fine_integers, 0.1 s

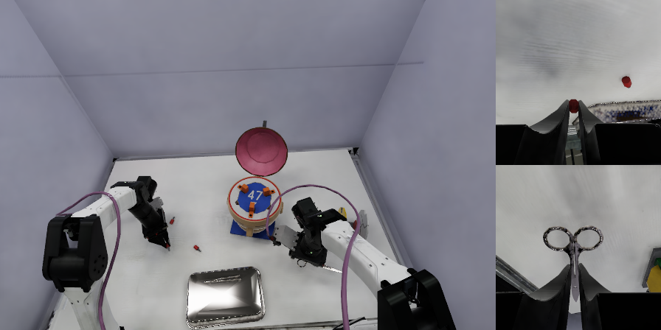R 223 -252 83, 4 8 -100, 93 -37 1, 9. L 324 235 48, -10 -22 -97, 38 -91 17, 11. Camera -46 -53 878, 65 -1 -76, -4 -100 -2
22259,-25153,8300,-25651,-17355,-1246,906,32375,23498,4770,28783,5484,-2073,1103

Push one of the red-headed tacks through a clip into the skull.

20140,-17855,11998,-24569,-18778,-734,0,36363,16869,12902,26631,171,790,0
